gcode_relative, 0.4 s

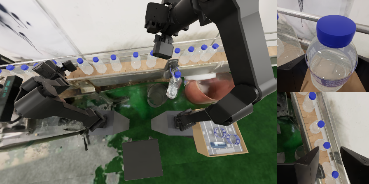R 305 -61 329, 42 33 -85, 91 -17 38, 32. L 329 511 70, 74 50 -46, 56 -83 0, 63. Camera -17 1 635, 31 2 -95, 1 -100 -2

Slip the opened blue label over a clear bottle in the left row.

T1 G91 G1 X0.0 Y0.0 Z0.0 A0.0 B0.0 C0.0 S34.0
T2 G91 G1 X0.1 Y0.2 Z-7.1 A0.0 B0.0 C0.0 S59.7
